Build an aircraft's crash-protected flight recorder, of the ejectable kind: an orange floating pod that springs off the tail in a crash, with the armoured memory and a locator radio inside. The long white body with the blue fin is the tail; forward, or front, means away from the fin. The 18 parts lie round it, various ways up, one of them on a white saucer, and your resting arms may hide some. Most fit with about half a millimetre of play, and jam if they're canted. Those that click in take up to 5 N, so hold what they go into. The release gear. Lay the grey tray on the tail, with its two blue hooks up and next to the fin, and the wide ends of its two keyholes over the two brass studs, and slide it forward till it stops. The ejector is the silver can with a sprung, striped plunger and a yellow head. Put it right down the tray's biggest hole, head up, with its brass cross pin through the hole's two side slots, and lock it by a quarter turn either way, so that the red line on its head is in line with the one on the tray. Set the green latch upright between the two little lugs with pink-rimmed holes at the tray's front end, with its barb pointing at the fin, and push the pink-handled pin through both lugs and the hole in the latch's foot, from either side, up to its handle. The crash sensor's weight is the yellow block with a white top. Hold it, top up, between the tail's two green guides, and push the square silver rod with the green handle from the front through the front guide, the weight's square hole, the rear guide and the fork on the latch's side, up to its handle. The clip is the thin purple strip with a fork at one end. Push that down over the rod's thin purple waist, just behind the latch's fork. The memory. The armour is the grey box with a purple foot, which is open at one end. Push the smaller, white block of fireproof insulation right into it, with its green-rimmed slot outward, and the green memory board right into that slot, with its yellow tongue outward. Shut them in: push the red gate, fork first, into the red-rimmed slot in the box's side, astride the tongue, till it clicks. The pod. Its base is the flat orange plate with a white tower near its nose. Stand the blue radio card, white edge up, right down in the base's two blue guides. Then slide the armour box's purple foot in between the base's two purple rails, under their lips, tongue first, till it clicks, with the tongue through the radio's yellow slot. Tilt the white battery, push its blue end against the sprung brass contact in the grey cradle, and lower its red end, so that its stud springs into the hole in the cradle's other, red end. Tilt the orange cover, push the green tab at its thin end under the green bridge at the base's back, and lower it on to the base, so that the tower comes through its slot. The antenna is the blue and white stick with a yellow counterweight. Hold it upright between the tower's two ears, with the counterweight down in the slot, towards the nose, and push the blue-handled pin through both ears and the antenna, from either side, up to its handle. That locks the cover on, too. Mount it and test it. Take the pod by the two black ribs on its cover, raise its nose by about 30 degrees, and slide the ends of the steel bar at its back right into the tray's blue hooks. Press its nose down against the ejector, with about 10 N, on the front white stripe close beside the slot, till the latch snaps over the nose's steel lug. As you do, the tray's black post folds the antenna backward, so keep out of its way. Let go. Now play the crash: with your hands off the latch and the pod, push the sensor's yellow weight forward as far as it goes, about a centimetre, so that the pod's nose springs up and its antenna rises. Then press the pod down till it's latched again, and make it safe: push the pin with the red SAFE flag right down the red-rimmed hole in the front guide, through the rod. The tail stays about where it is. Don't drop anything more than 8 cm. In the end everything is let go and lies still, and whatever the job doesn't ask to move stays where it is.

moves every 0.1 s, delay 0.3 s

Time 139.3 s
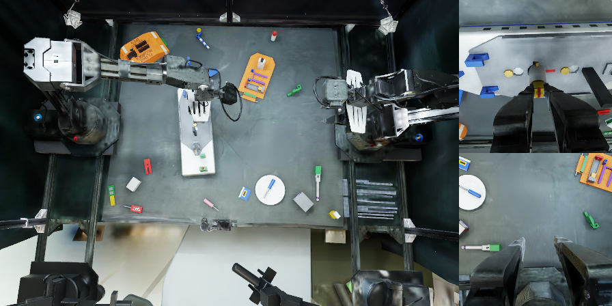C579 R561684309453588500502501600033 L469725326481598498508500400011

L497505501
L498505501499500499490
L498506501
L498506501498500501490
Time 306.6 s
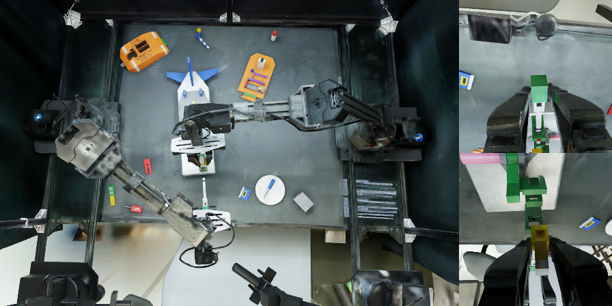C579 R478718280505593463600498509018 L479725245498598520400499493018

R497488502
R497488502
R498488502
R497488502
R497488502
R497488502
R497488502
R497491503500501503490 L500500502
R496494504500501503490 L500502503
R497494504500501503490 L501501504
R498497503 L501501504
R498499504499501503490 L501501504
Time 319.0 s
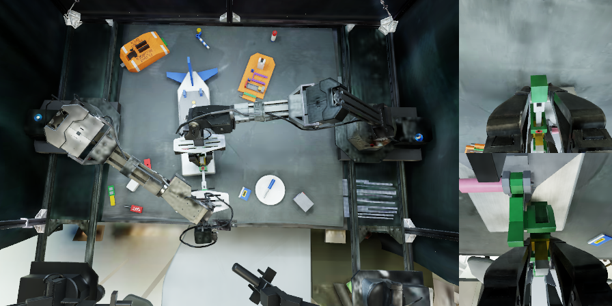C579 R477727281500592462600502507018 L478728258498598522400499493018

L500499500
L500499498
L500499498
L500499498
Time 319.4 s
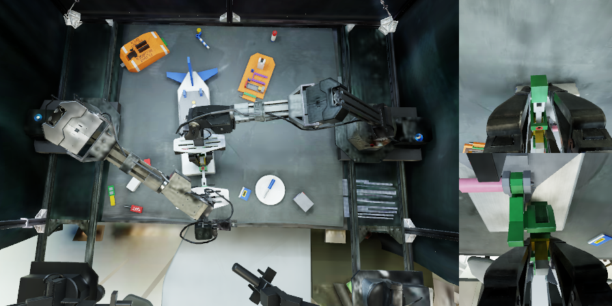C579 R477727281500592462600502507018 L478728261497598522400499492018

L500499498
L500499498
L500499498
L500499498
L500499498
hold
L501499498
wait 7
R500501500500500500514
R500501500500500500514
R500500500500500500511
L498502501
L498502500
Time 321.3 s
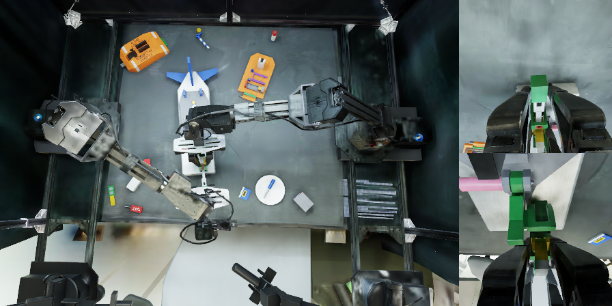C579 R477727281500592462600502507024 L478727261498598521400499492018

L499502500
L498502501
L498502501
L498502501
R500492502 L499502500
R500484504 L499502500
R499477506 L499502501
R496471507 L499502501
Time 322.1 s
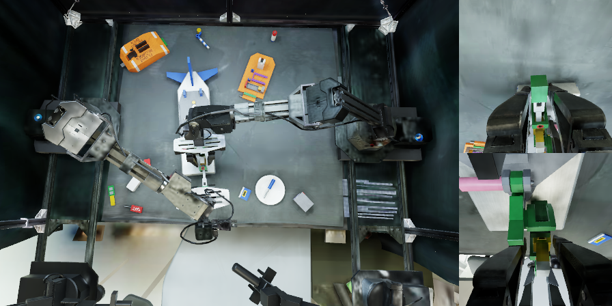C579 R477727281501592462600502507030 L479727261498598521400500492018

R496469508 L499502501
R496469509 L499502501
R496477508 L498502500
R496486505 L499502501
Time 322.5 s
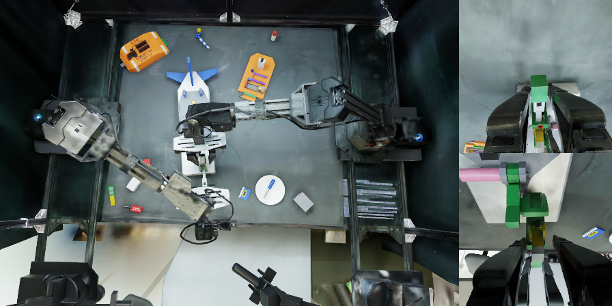C579 R478723281503592462600501508030 L479727261498598521400500492018

R495491503 L498502501
R496492503 L498502501
R496494503 L498502501
R496495503 L498502501
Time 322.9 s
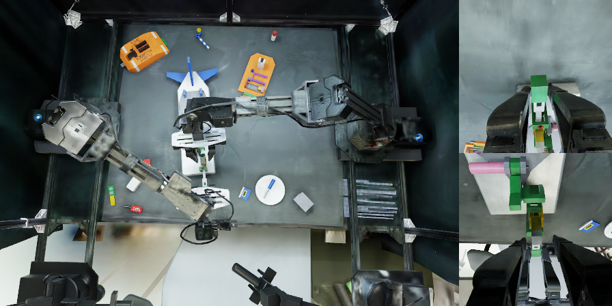C579 R478717283502592462600501508030 L479727261498598521400500492018

R496494503 L498502501
R496494503 L498501501
R496494503
R497495503
R498496502
R499497500
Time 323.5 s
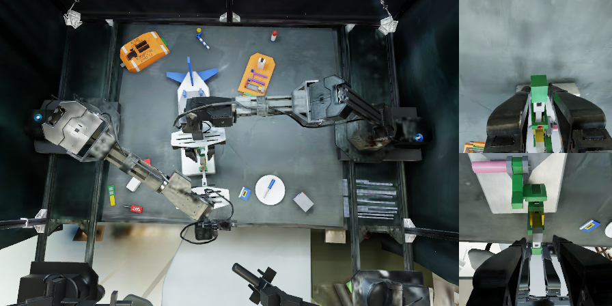C579 R478716283502592462600502508030 L478727261498598522400499492018

hold
hold
hold
hold
L500499501501501500490
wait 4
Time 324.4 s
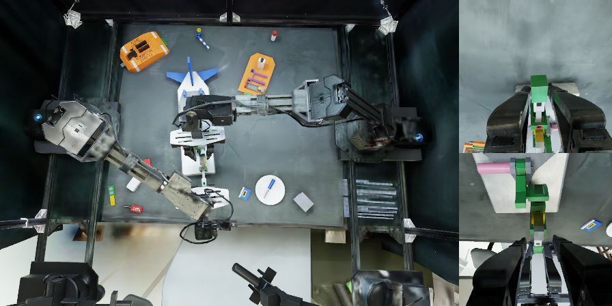C579 R477716284501592462600502507030 L478727261497598522400499492018

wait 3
L500499501
hold
L500499502
L500499503
L500499503
L500498503
L500498503
L501497503
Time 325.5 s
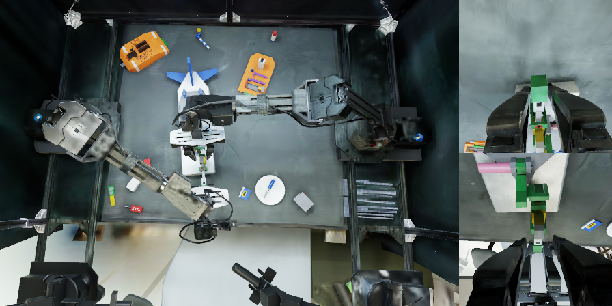C579 R477715284500592462600503507030 L478728262497597523400499493018

L501497504
L501496504
L502496505
L502496506
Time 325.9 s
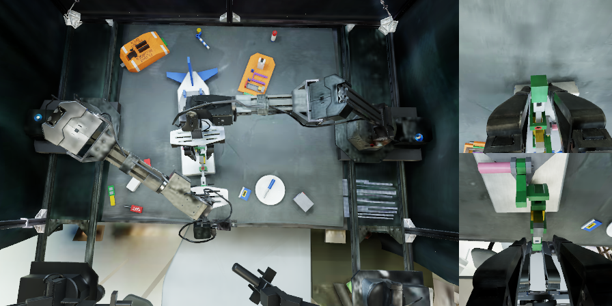C579 R477715284500592462600503507030 L477728262497597523400498494018

L502496506
L503496506
L503496506
L502496506
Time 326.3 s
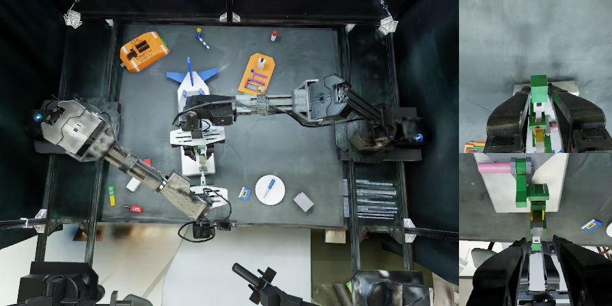C579 R477715284500592462600503507030 L477728262497597523400498494018

L503497507
L500500500500500500490
L500500500
hold
hold
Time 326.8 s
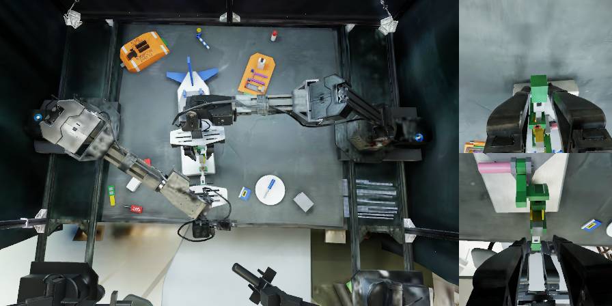C579 R477715284500592462600503507030 L477728263497597523400498495018

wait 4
L501499498
L501499495
L502500495
L501501496
L501502497
L500503497
L500502497
L500503497
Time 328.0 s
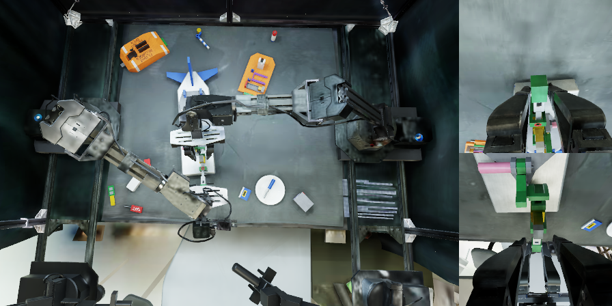C579 R477715284500592462600503507030 L477727262497597523400499495018

L500503498
L500503497
L500503498
L500503498
L500503497
L500503498
L500503498
L500503498
L500503498
L500503498
L500503498
L500503498
L500503498
L500503498
L501503498
L501502499
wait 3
L501501498
hold
L502500500499499500490
L502499500499498500490
L502499501
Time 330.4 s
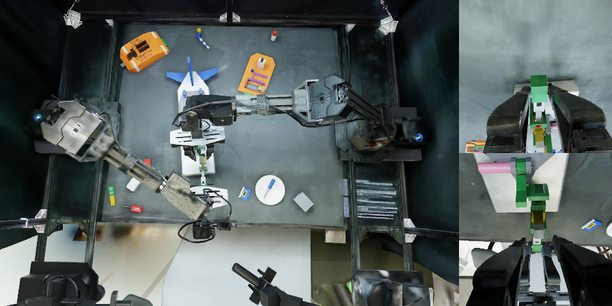C579 R477715284500592462600503507030 L477728262497597523400499495018

L502499501
L501500501
L501500502
L501500502
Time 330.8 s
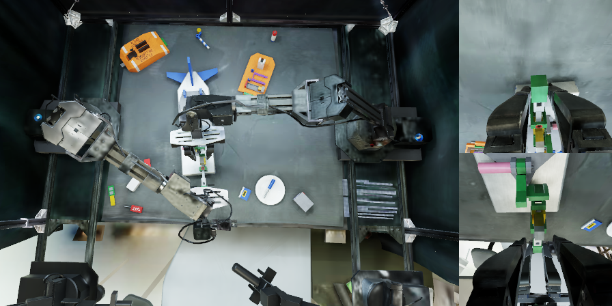C579 R477715284500592462600503507030 L478727261498597522400499494018

L501500502
L501500502
L501500502
L501501502
L501501502
L501500502
L501500502
L501500502
L501500502
L501500502
L501501502
L501501502
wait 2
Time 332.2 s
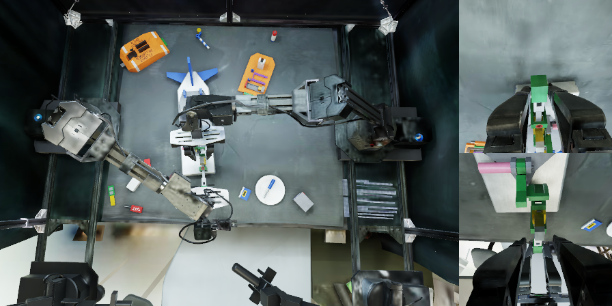C579 R477715284500592462600503507030 L478727261497597522400499494018

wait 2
L500499501
L500500502
L500499503
L499499503
L499499503
L498499504
L498500504
L498499505
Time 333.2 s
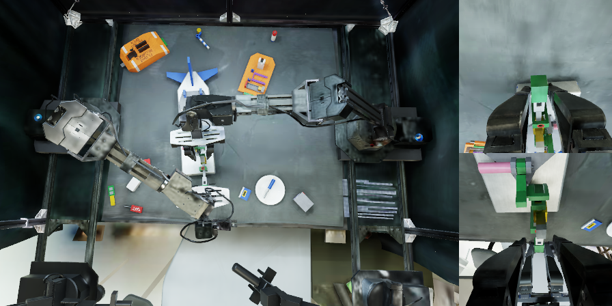C579 R477715284500592462600503507030 L478727262497597522400499493018

L498499505
L497499505
L498498505
L498497506
L498496507501500500490
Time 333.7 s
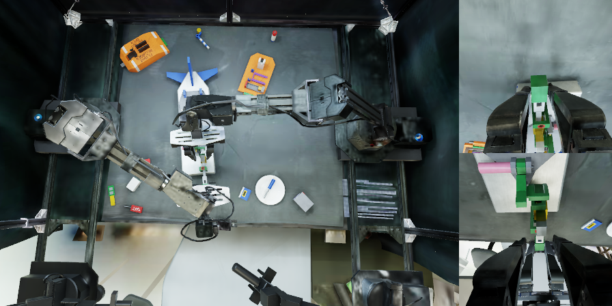C579 R477715284500592462600503507030 L478728263497597522400499492018

L497495508502500500490
L498494509
L499495509
L498495510
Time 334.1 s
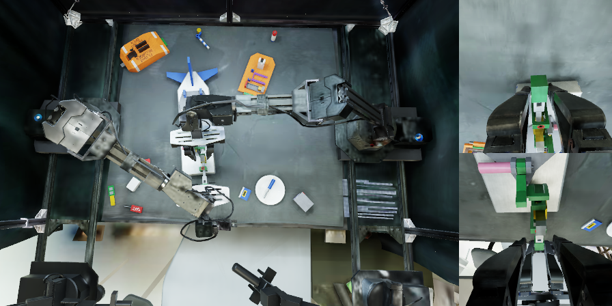C579 R477715284500592462600503507030 L478728263497597522400499493018

L498495511
L499494513
L500500500
L500500500
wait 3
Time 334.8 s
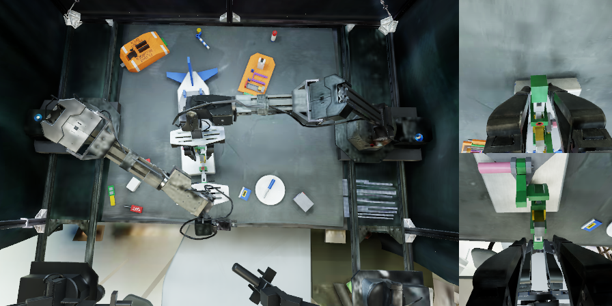C579 R477715284500592462600503507030 L478728264497597523400499492018

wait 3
L499499503499501500490
L499498505
L499498508
L499497509
L499497511
L499498513
L500498513
